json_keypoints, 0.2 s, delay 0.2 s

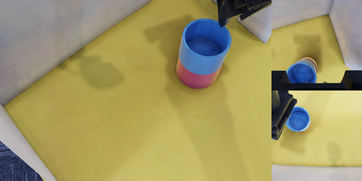R 276 -122 149, 38 -11 -92, -29 -96 0, 35. Camera 121 214 555, 34 -30 -89, -64 -77 1
{"arm": {"points": [230.2, -108.5, 259.2, 283.9, -95.6, 149.1, 268.0, -148.1, 148.9]}}

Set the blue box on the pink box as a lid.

{"arm": {"points": [231.5, -109.4, 269.5, 287.0, -98.4, 160.3, 271.1, -150.4, 160.5]}}
